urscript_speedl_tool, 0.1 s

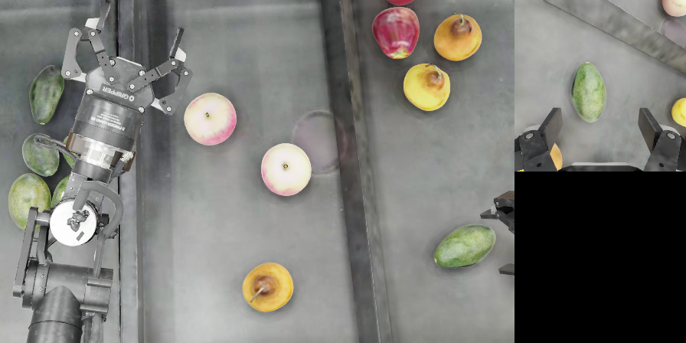R 344 1153 235, -41 88 23, -35 -38 86, 82. L -134 879 457, 32 -24 92, -93 -27 25, 87. Camera 1274, 0 96 28, 100 0 0

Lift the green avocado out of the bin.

speedl(in_tool([0.007, -0.037, 0.057, 0.13, -0.02, -0.05]), a=5) # right
rq_move(16) # right
speedl(in_tool([0.000, 0.000, 0.000, 0.00, 0.00, 0.00]), a=5) # left
rq_move(0) # left
